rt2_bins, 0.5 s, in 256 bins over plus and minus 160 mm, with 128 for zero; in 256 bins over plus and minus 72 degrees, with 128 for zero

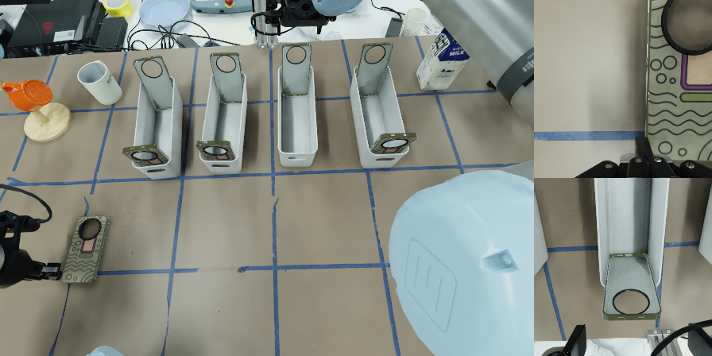R 800 -74 227, 25 0 -97, 3 100 0, 87. L 307 499 26, -1 0 -100, 1 -100 0, 0. Camera 224 -14 693, 42 4 -91, -2 -100 -5

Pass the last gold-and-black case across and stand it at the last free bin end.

0 128 127 128 128 128 128 0 164 97 133 128 128 128 100
